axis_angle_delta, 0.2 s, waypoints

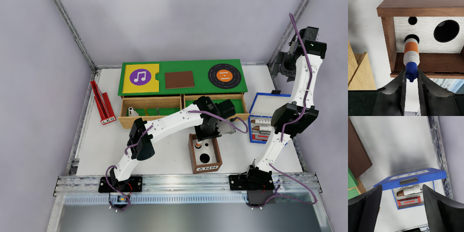R 417 -451 257, 45 -15 -88, -32 -95 0, 62. L 164 -68 155, 2 -14 -99, -99 -13 0, 17. Camera -178 35 956, 50 1 -87, -1 -100 -2

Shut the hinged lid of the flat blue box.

right position: 1.4 -1.4 -5.9; rotation: -0.05 0.21 0.98 11.0; gripper: 6.2
left position: -0.2 -0.3 0.1; rotation: -0.69 -0.38 -0.62 2.2; gripper: 0.0
